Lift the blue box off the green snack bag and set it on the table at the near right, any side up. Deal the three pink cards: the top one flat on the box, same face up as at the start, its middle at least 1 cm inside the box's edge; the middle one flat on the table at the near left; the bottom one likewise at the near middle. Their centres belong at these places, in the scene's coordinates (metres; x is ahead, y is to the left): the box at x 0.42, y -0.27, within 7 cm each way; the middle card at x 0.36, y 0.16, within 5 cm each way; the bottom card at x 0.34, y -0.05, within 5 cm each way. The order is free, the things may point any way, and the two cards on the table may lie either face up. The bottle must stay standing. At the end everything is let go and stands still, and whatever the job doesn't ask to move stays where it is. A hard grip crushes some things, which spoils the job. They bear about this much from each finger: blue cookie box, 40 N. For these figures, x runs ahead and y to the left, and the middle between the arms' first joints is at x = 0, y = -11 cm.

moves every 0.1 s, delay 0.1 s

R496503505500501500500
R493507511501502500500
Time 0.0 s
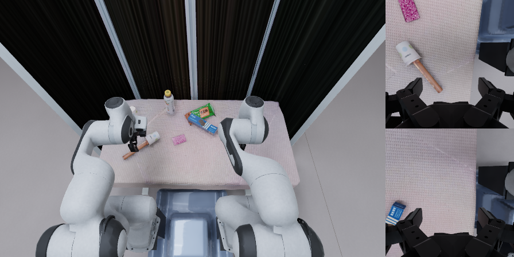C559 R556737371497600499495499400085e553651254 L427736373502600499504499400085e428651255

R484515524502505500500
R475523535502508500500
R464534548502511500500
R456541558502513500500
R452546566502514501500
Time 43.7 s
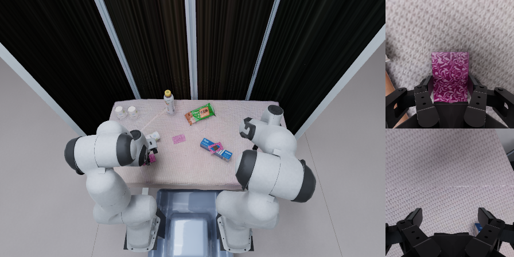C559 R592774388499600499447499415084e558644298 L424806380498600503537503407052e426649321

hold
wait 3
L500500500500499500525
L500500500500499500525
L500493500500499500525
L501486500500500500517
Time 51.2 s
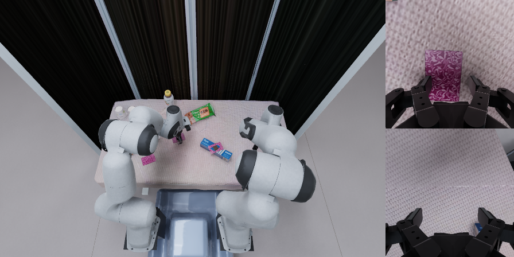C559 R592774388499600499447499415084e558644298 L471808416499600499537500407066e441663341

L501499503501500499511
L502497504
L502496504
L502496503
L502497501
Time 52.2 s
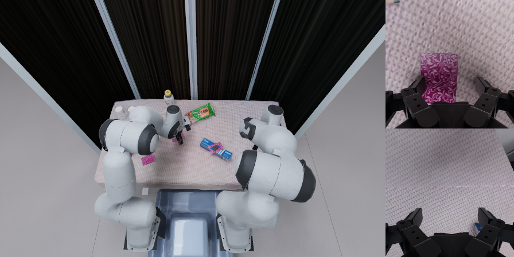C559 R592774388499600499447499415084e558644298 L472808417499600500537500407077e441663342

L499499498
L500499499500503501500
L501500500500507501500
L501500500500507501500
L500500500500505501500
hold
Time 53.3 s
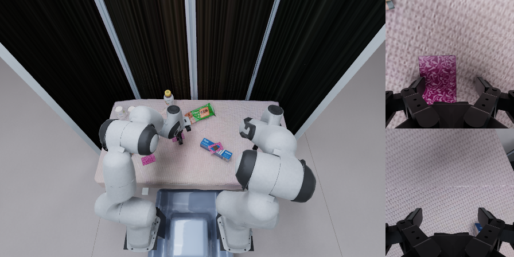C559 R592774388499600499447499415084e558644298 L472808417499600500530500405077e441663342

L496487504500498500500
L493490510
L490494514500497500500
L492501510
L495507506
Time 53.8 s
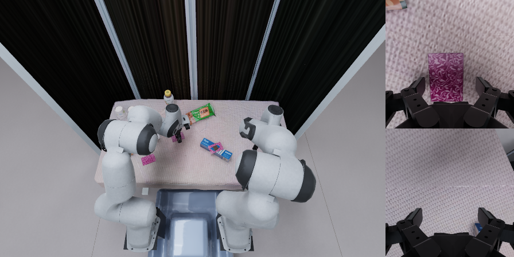C559 R592774388499600499447499415084e558644298 L470805421500600502532502405077e440663342

L498509502
L500508501
L501506502
L501504503
L501503503
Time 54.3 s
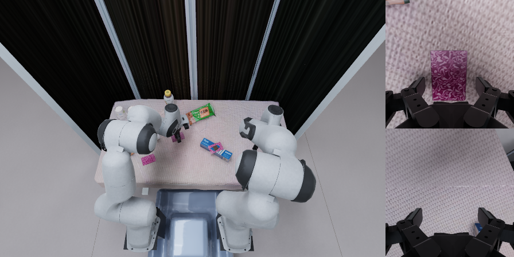C559 R592774388499600499447499415084e558644298 L469807420500600501533501406077e440664342

L501503503
L500503502
L500503501
hold
hold
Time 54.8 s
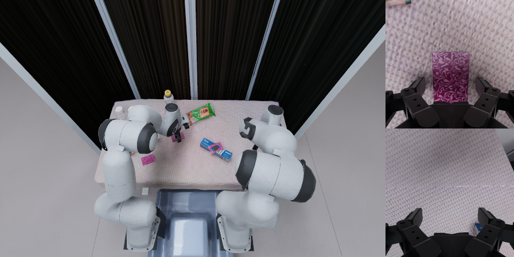C559 R592774388499600499447499415084e558644298 L469808421499600501533501406077e440664343

hold
hold
hold
hold
hold
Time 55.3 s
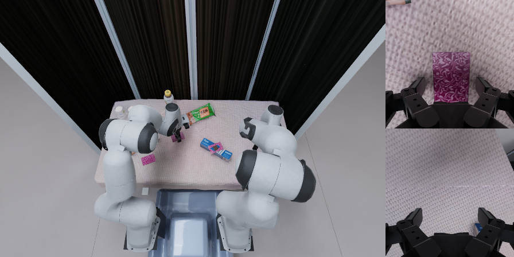C559 R592774388499600499447499415084e558644298 L469808421499600500533501405077e440665344

hold
L500499499500500500470
L500499499500500500470
L500499499500500500473
L500499499500500500482
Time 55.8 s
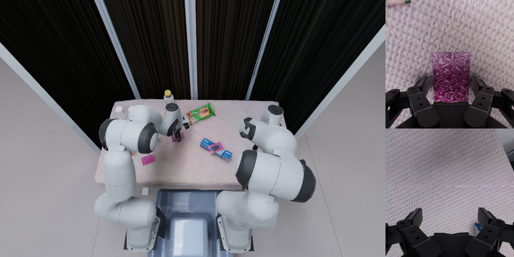C559 R592774388499600499447499415084e558644298 L470807421499600500533500405057e441665343

L499500500500500500490
L499501499500500500495
L499501499500500500495
L500501499500500500495
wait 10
L500495499500500500483
L500488499
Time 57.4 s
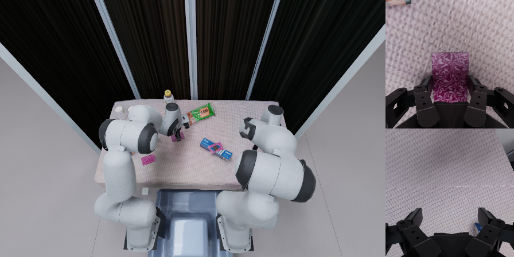C559 R592774388499600499447499415084e558644298 L470807421499600500533501405052e441664342

L502479487
L504469476
L508468453
L511469435
L512476423
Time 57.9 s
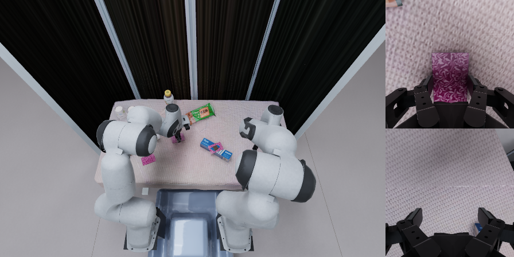C559 R592774388499600499447499415084e558644298 L471803413499600499531500405052e440659337

L512481420
L510486426502497499490
L509490433503496499490
L507494444503496499490
L507497452504496499490
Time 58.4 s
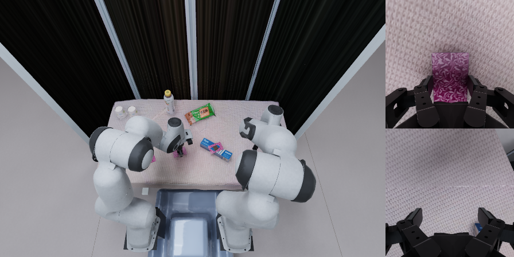C559 R592774388499600499447499415084e558644298 L475801386498600497530498405052e441652324

L506502464504497499490
L506507473503497499490
L505509485503497499490
L504510494503498499490
L504509501503498499490
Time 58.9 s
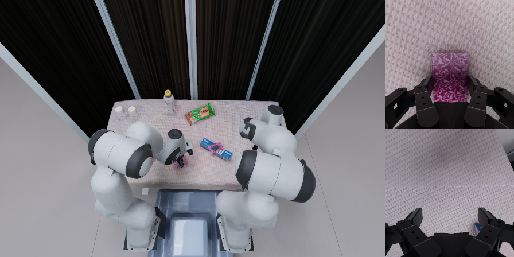C559 R592774388499600499447499415084e558644298 L475804374498600498531498405052e442650320

L504509504503498499490
L504507505503498499490
L504504505502498499490
L504502505502498500490
L504500506502498500490
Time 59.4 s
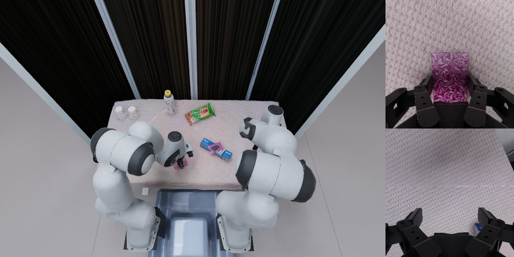C559 R592774388499600499447499415084e558644298 L475807374499600498531499405052e442651322

L505499506503498500490
L505499506502498499490
L504500506
L503500505
L502501503
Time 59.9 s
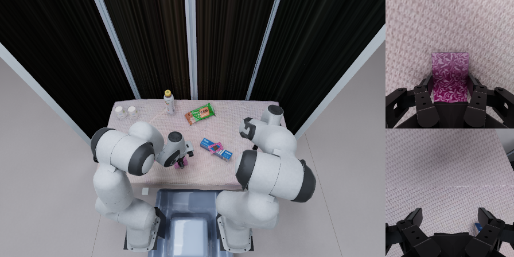C559 R592774388499600499447499415084e558644298 L476807375499600500532500405052e443651322

L501501502
hold
hold
hold
hold
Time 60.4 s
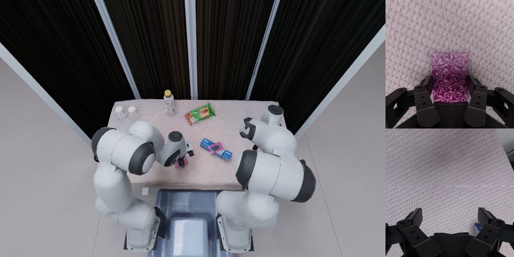C559 R592774388499600499447499415084e558644298 L476807375499600500533500406052e443651323

hold
L500499500500500500525
L500499500500500500525
L500491499500500500525
L500484499500500500517
L498466499500500500509
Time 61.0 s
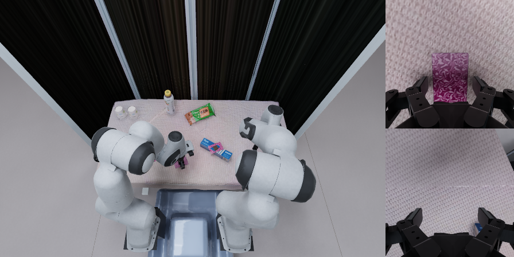C559 R592774388499600499447499415084e558644298 L477806376500600500533500406077e442651320

L494449498
L487440496
L481437494
L480448491
L481460488
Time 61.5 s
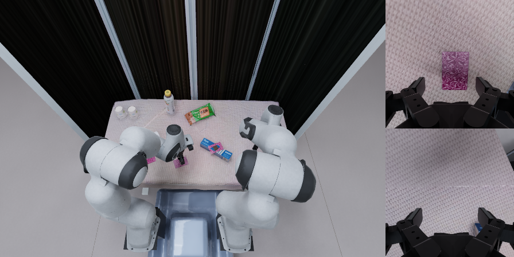C559 R592774388499600499447499415084e558644298 L475790379500600501535501406077e438646308

L486476486
L490487486
L493494487
L495497488498502500500
L496497491
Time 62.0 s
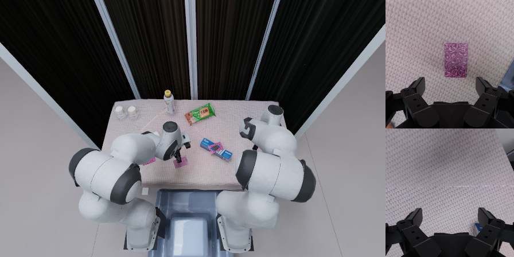C559 R592774388499600499447499415084e558644298 L472785377499600501534501406077e436644299

L498497494
L500497497
L501498499
hold
L502500500
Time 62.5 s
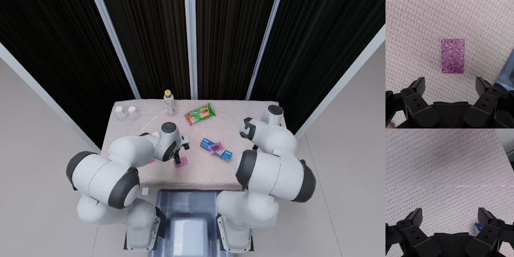C559 R592774388499600499447499415084e558644298 L471784375499600501533501406077e435644296

L502501500
hold
hold
hold
hold
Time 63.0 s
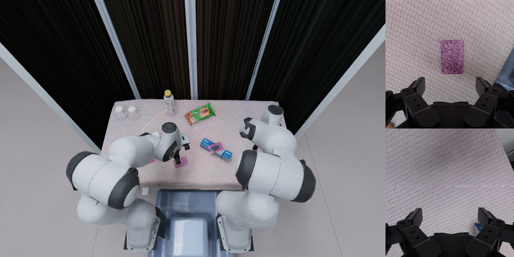C559 R592774388499600499447499415084e558644298 L471784375499600501532501405077e435644296

hold
hold
hold
hold
hold
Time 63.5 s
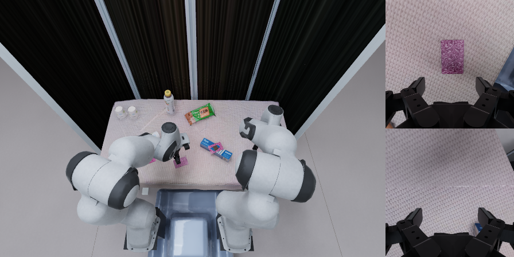C559 R592774388499600499447499415084e558644298 L471784375499600501533501405077e435644296

hold
hold
hold
hold
hold
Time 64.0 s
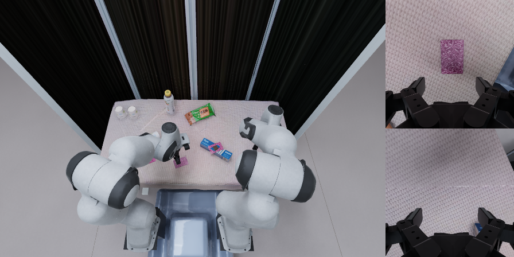C559 R592774388499600499447499415084e558644298 L471784375499600500533501405077e435644296

done
